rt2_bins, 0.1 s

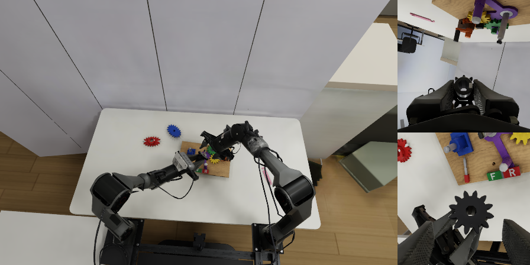R 304 -34 223, 4 48 -87, -45 -77 -45, 64. L 288 1 171, 53 -82 -23, 79 57 -21, 28. Camera -95 6 1091, 49 0 -87, 3 -100 1

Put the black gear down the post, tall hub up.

0 127 119 134 127 123 128 91 123 134 127 130 134 133 255
